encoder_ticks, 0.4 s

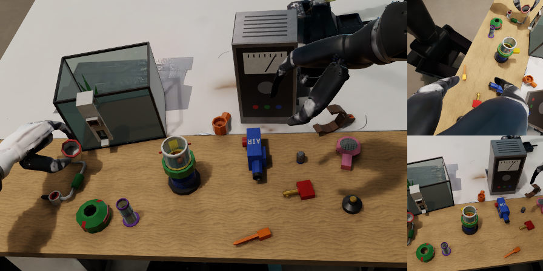R joints -81 -62 68 0 34 10 40, 430 -157 257, -36 60 -72, 87 49 -2, 53, tips -18 67 182, -20 141 190, -26 87 129, -44 91 126, -64 96 121. L joints -15 21 11 -19 53 10 -48, 448 265 88, 29 -51 -81, 95 9 29, 35, tips 10 93 158, 9 157 163, 19 114 109, 37 109 105, 54 114 103. Camera 12 -189 710, 60 23 -76, 19 -97 -14
1130,1338,2825,2050,2438,2162,2504,53,-18,67,182,-20,141,190,-26,87,129,-44,91,126,-64,96,121,1882,2289,2174,1827,2653,2162,1501,35,10,93,158,9,157,163,19,114,109,37,109,105,54,114,103

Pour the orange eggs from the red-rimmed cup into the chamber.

1130,1338,2825,2050,2438,2162,2504,56,-18,68,182,-20,140,190,-26,87,129,-44,91,126,-64,96,121,1858,2331,2256,1983,2533,2136,1513,0,10,93,158,9,157,163,19,114,109,36,109,105,54,114,103
